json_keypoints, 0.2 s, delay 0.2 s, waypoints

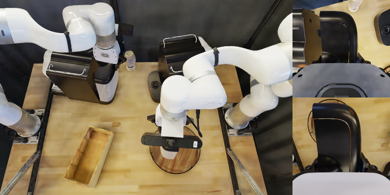R -110 -146 289, 0 -4 -100, 12 99 -4, 67. L 178 94 274, 2 10 -99, -20 -97 -10, 67. Camera -327 -55 1004, 43 -1 -90, -4 -100 0
{"right": {"points": [-110.4, -141.5, 409.2, -115.2, -189.5, 291.0, -105.1, -103.0, 287.6]}, "left": {"points": [174.8, 82.6, 393.2, 168.8, 51.8, 269.4, 186.4, 136.7, 278.2]}}

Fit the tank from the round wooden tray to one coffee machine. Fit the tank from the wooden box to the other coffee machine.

{"right": {"points": [-106.5, -134.9, 409.2, -102.4, -170.0, 290.7, -109.4, -110.8, 287.9]}, "left": {"points": [189.7, 99.3, 377.1, 186.3, 82.6, 254.6, 198.2, 140.8, 261.0]}}
